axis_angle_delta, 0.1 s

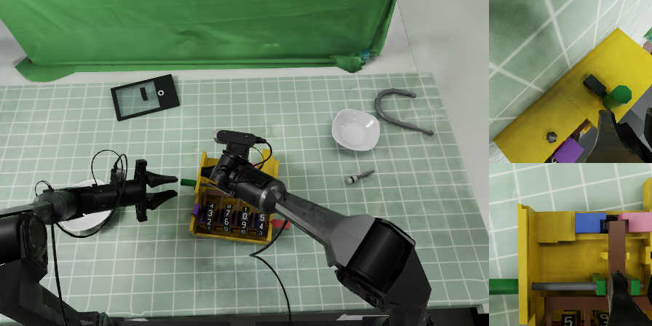R 328 14 110, 37 -3 -93, -13 -99 -2, 25. L 318 172 76, 36 -81 -46, 71 -8 70, 29. Camera -1 -1 860, 44 0 -90, 0 -100 0

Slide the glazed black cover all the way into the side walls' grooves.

right position: 0.0 0.0 0.0; rotation: 0.66 -0.75 0.06 0.1
left position: -0.3 0.4 0.7; rotation: -0.57 -0.65 -0.50 0.7; gripper: 3.1
